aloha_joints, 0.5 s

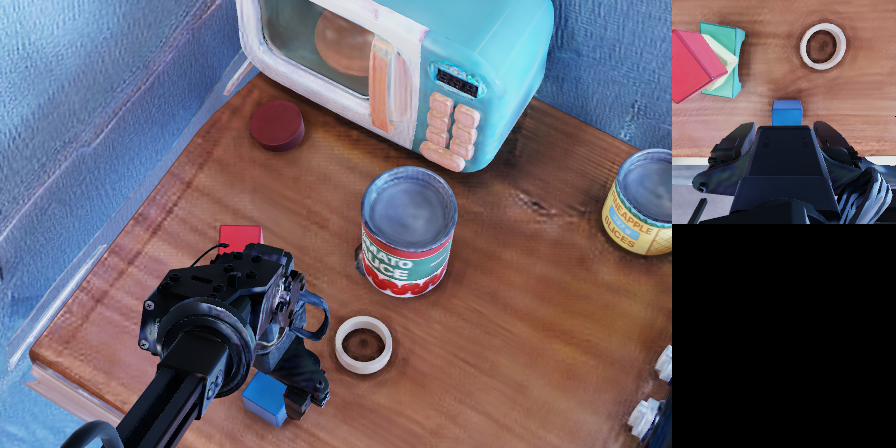R joints 17 10 31 0 47 17, 275 88 58, 1 0 -100, 1 -100 0, 51. Camera 94 -88 781, 37 24 -89, 55 -84 0
[0.304, 0.178, 0.535, -0.008, 0.816, 0.295, 0.98]

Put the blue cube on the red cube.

[0.295, 0.240, 0.556, -0.019, 0.733, 0.270, 0.98]
